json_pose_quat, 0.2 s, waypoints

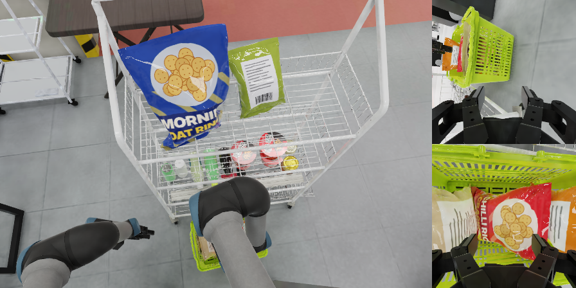R 306 -74 232, 1 -18 -98, 9 -98 18, 73. L 374 301 200, -20 -82 -53, -15 56 -81, 50. Camera 152 1 1651, 42 -7 -91, -15 -99 1
{"right": {"position": [0.306, -0.074, 0.232], "rotation": [0.089, 0.995, 0.043, 0.003], "gripper": 0.073}, "left": {"position": [0.374, 0.301, 0.200], "rotation": [0.123, 0.020, -0.874, 0.469], "gripper": 0.050}}

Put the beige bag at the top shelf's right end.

{"right": {"position": [0.307, -0.061, 0.241], "rotation": [0.081, 0.996, 0.043, 0.003]}, "left": {"rotation": [0.123, 0.021, -0.875, 0.468]}}
